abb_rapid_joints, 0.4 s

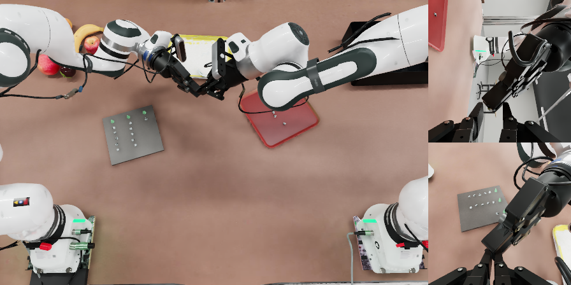R joints -12 41 64 -122 -9 173 -46, 399 64 206, -2 71 -70, 100 2 0, 8. L joints 7 52 -34 -96 -51 91 45, 400 84 204, -69 -72 0, 1 0 100, 29. Camera -93 15 1045, 35 1 -94, 0 -100 -1
T_ROB_R: MoveAbsJ [-11.7,41.3,64.2,-121.7,-9.3,172.5,-46.1], vmax, fine, tool0;
T_ROB_R: g_MoveTo 7.7;
T_ROB_L: MoveAbsJ [6.7,52.0,-34.3,-96.1,-51.3,90.8,45.4], vmax, fine, tool0;
T_ROB_L: g_MoveTo 29.2;

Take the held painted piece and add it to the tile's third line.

T_ROB_R: MoveAbsJ [-11.8,41.1,64.1,-122.0,-9.3,172.5,-46.1], vmax, fine, tool0;
T_ROB_R: g_MoveTo 0.2;
T_ROB_L: MoveAbsJ [6.7,52.0,-34.4,-96.3,-51.3,90.9,45.4], vmax, fine, tool0;
T_ROB_L: g_MoveTo 0.2;
